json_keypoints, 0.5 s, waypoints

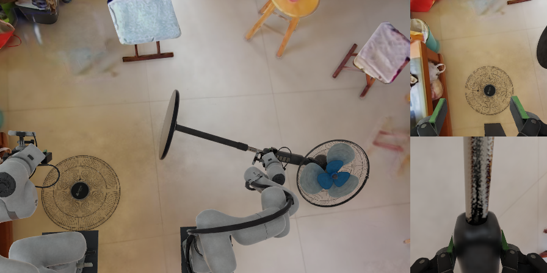R 488 -774 121, 58 -18 -79, 77 -21 61, 58. L 347 371 788, 49 2 -87, 0 -100 -2, 91. Camera 0 -3 2250, 26 -17 -95, -5 -98 17
{"right": {"points": [418.1, -753.0, 215.9, 458.1, -766.0, 97.1, 517.6, -782.3, 144.2]}, "left": {"points": [288.8, 368.6, 893.1, 347.1, 315.5, 787.1, 347.2, 426.2, 789.4]}}

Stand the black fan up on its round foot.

{"right": {"points": [425.4, -747.5, 252.3, 478.4, -765.4, 144.5, 507.7, -773.3, 166.8]}}
